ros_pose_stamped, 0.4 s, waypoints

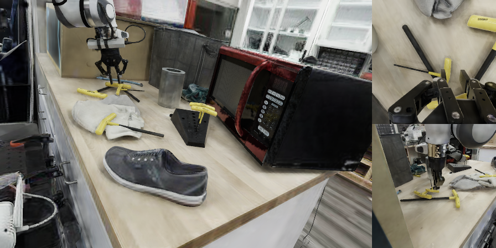R 495 281 58, 20 -11 -97, -86 46 -23, 29. Camera 147 -654 305, 60 71 -38, 80 -58 18
pose: {position: {x: 0.4948, y: 0.2812, z: 0.0582}, orientation: {x: -0.509, y: 0.853, z: -0.099, w: 0.057}}
gripper: {position: 0.0288}

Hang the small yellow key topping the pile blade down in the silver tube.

pose: {position: {x: 0.4974, y: 0.2815, z: 0.0591}, orientation: {x: -0.507, y: 0.854, z: -0.105, w: 0.060}}
gripper: {position: 0.0283}
